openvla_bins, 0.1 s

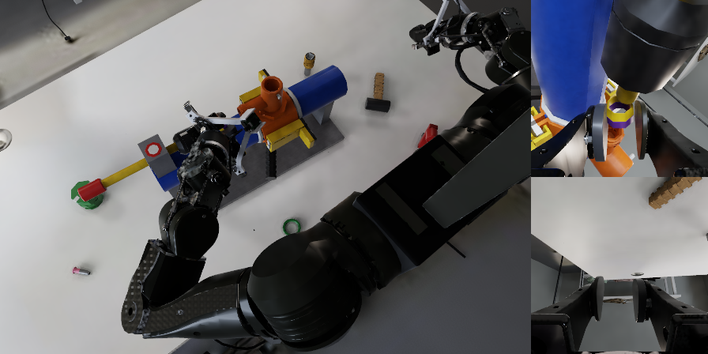R 369 -346 887, -35 -40 85, -89 41 -17, 35. L -81 -104 719, 4 -54 84, -55 -71 -43, 23. Camera 852, 0 -37 -93

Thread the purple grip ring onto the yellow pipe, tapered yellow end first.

128 128 128 128 128 128 106 126 128 126 128 130 130 33
